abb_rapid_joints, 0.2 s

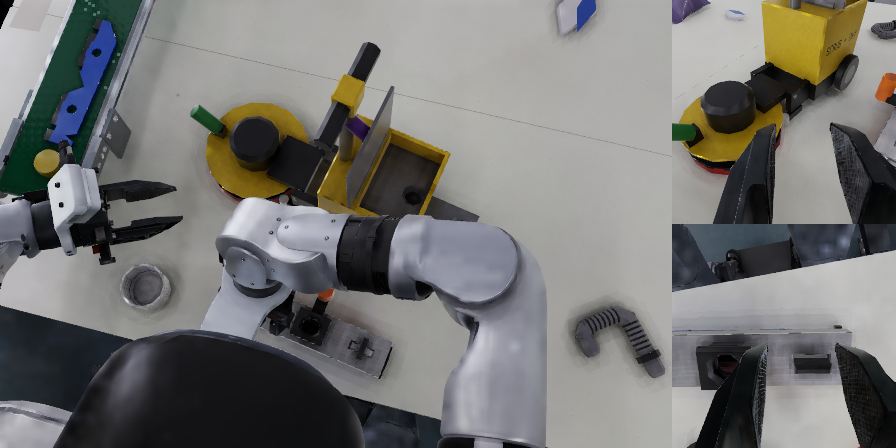R joints -95 -12 95 4 15 8 66, 151 65 85, -28 4 -96, 19 98 -1, 36. L joints 1 64 -15 14 -52 -24 -60, 241 185 127, 48 -84 -26, -87 -50 1, 30. Camera 83 -36 761, 27 7 -96, 24 -97 0
T_ROB_R: MoveAbsJ [-94.9,-12.1,94.9,3.7,14.8,7.6,65.8], vmax, fine, tool0;
T_ROB_R: g_MoveTo 36.2;
T_ROB_L: MoveAbsJ [1.0,63.8,-15.5,13.9,-52.2,-23.8,-59.8], vmax, fine, tool0;
T_ROB_L: g_MoveTo 29.7;

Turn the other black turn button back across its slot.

T_ROB_R: MoveAbsJ [-95.5,-9.8,94.7,12.3,13.3,-2.2,68.7], vmax, fine, tool0;
T_ROB_R: g_MoveTo 37.3;
T_ROB_L: g_MoveTo 30.2;
